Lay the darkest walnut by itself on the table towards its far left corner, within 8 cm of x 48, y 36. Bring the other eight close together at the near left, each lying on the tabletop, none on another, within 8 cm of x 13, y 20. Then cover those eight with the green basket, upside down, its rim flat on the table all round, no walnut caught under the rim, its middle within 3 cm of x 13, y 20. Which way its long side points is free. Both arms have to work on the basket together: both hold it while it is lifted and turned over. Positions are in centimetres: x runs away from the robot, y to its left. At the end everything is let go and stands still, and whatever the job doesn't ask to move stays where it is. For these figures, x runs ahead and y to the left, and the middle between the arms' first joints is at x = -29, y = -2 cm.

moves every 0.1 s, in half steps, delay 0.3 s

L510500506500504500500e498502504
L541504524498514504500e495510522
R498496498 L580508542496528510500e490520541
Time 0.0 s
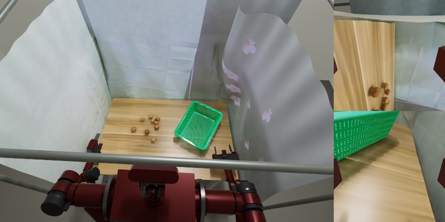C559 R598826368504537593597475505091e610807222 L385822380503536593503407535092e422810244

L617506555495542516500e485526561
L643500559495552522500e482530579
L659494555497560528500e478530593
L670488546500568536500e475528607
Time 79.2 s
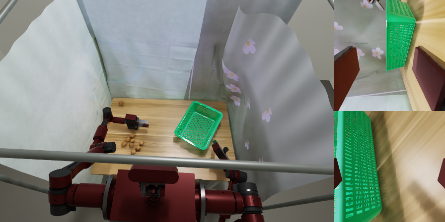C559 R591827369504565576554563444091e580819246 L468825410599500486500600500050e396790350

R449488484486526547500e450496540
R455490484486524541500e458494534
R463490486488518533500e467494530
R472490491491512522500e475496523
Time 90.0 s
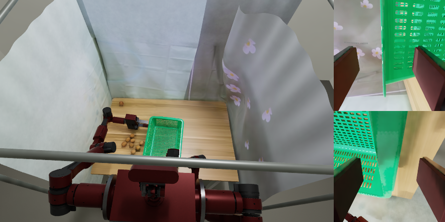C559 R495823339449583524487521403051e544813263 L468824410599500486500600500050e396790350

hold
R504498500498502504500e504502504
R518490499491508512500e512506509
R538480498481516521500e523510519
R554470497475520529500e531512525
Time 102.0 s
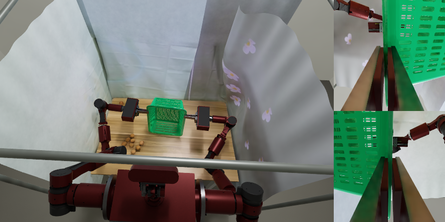C559 R529777401401506513486492401003e566799328 L472777409599500487513509599003e414793344

R500512494536498496498 L500514492536498496498
R500516494536496496498 L500518490536498496498
R500522492534496496498 L499522486532498496498
R502524492532496496498 L499524484532498496498
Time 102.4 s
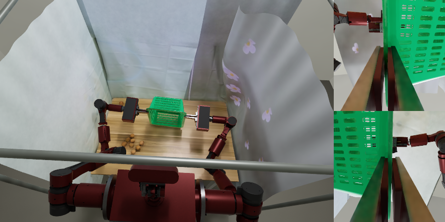C559 R529778401401506514488520403003e567800327 L471778409599500488512481597003e413794343

R502514494520496497498 L500516490520498497498
R500512492518496497498 L499514488518498497498
R500518490526494497498 L499518484528496497498
R500516492522496497498 L499518486522496499498
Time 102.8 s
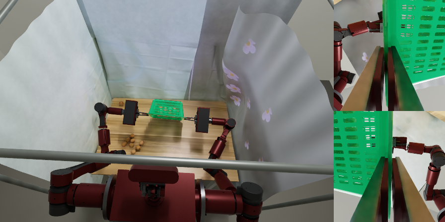C559 R529783400401505512491543410003e569802324 L471783406599500489510458590003e413797339

R502514492520496499498 L499516484520496499498
R500518492526494499498 L499520480526496497498
R500516492522494497498 L499518482522496497498
R502514492522494499498 L499516484522496499498
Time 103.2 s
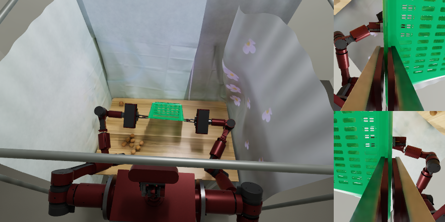C559 R529786398401506510495558418003e571803323 L471786403600500492507443582003e413801334

R500518492526492499498 L501518480526494499498
R500516492522492499498 L501518482522494499498
R502514494520494499498 L499518482520496499498
R500518494524492499498 L499518480524494501498
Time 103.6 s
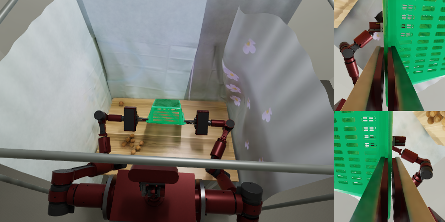C559 R529789397400505506499572431003e573804323 L471789399600500496503429570003e414804329

R500516494522492499498 L499516482522494501498
R500514494522492501498 L499518480522494499498
R500516492524492501498 L501518478526494499498
R500516494522492501498 L501516480522494501498
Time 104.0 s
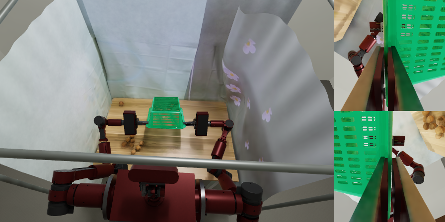C559 R529793395400505502503583444003e576805323 L471793395600500500500418557003e415808322

R500516494522492501498 L499518482522494501498
R498516492524492501498 L499518480524494501498
R498514494520492501498 L499516480522494501498
R496514494522492501498 L497518480522494503498
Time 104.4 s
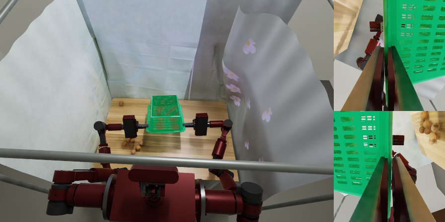C559 R529797394400505497506591460003e578804324 L471797391600500505498409541003e417811314

R492516494524492501498 L493518480524494505498
R494516494520494503498 L493516482520494503498
R492516494520494503498 L491516482520494505498
R486516495522492503498 L489518480522494507498
